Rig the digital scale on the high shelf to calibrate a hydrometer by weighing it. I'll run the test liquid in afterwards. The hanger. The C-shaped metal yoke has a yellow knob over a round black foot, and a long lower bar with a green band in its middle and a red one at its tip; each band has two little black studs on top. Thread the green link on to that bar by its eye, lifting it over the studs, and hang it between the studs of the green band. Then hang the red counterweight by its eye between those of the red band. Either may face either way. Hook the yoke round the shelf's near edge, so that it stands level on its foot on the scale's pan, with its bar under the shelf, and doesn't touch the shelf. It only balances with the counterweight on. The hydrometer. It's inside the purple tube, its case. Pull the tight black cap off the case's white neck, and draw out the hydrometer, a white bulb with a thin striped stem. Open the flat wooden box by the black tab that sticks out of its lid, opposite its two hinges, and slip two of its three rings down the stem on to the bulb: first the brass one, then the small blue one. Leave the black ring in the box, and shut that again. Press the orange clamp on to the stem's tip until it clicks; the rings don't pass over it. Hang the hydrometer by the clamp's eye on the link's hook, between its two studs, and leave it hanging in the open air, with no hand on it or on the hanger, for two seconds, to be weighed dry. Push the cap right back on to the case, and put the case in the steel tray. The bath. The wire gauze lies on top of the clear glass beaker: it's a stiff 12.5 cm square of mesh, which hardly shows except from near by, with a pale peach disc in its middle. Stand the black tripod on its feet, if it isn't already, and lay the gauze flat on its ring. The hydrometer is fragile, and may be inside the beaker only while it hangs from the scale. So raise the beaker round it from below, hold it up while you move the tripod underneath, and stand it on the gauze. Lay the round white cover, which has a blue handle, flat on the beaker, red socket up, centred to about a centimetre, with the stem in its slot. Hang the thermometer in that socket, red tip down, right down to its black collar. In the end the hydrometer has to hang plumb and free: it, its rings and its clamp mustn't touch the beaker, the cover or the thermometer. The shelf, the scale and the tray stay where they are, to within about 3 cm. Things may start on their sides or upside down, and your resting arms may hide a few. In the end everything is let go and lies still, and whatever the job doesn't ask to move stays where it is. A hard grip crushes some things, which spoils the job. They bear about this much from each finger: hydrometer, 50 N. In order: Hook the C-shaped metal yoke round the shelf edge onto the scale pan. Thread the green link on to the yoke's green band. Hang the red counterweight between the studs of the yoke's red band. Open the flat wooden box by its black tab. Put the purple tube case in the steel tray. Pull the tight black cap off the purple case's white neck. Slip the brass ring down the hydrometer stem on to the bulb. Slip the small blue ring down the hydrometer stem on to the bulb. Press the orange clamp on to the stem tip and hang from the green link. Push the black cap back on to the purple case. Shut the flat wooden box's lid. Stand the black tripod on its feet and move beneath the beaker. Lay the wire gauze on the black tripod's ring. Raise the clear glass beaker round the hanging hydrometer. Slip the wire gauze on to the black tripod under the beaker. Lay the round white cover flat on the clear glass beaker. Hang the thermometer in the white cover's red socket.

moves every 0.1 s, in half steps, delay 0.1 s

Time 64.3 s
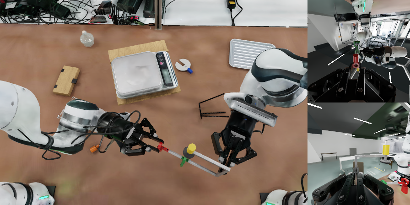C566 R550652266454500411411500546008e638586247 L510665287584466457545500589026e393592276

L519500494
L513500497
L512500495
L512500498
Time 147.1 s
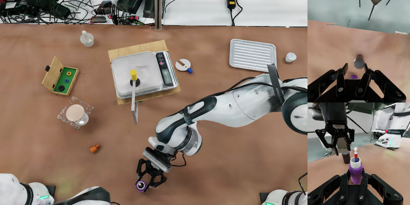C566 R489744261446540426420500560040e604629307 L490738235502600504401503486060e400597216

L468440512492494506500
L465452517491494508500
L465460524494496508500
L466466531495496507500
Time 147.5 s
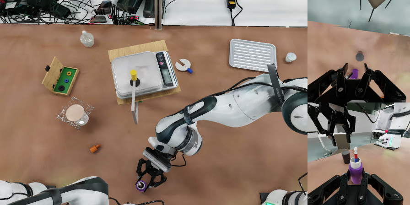C566 R489744261446540426420500560040e604629307 L490727237503600502401503485060e392592224

L467468536498496507500
L465464548501498507500
L463458561502498506500
L457450579504498505500
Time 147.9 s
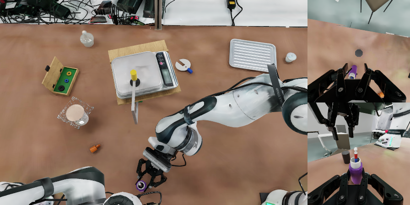C566 R489744261446540426420500560040e604629307 L487720242502600498402502482060e387590227

L452442588505496503500
L446444591505494503493
L442448589505492503493
L439456583504492505493
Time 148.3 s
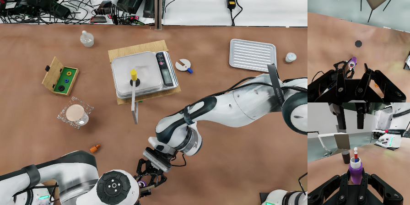C566 R489744261446540426420500560040e604629307 L484712255502600499402501480057e382590225

L435464581503492503488
L433470578501490504489
L431474577501490504489
L429478577501488504493
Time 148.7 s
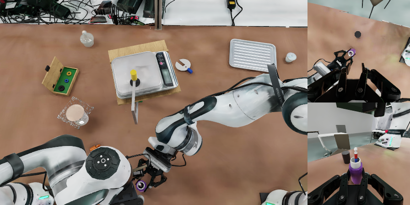C566 R489744261446540426420500560040e604629307 L478705268502600500403502476042e378591221

L426482579501488504494
L424484581501488504494
L420488584500488506500
L416492587501486507500
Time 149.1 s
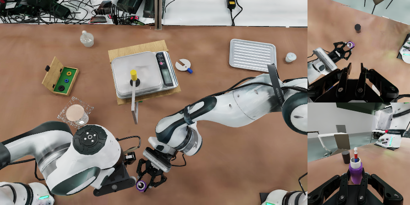C566 R489744261446540426420500560040e604629307 L473702277503600500404503471036e375591220

L416496587502486509500
L415500588502486509500
L415502585502486509500
L416504580502488509500
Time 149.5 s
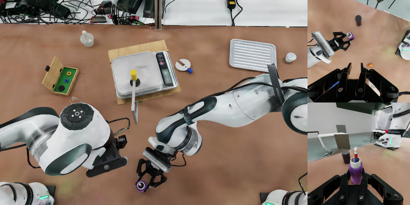C566 R489744261446540426420500560040e604629307 L465700291504600500407503463036e375591220

L429504558502490509500
L434506549501492507500
L440508541501492507500
L442508539502494509500
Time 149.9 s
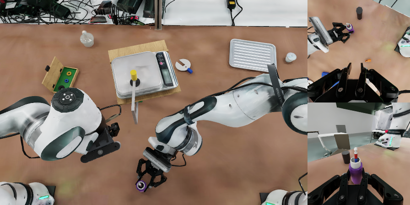C566 R489744261446540426420500560040e604629307 L458699300504600500409503458036e376591221

L443510538502494509500
L449510533501496507500
L452510527501496507500
L455510525501496507500
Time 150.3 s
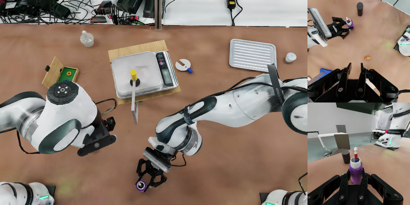C566 R489744261446540426420500560040e604629307 L455699305503600500410503455036e376590222

L459512522501496507500
L459512522501498507500
L459512522501498507500
L463512518501498507500
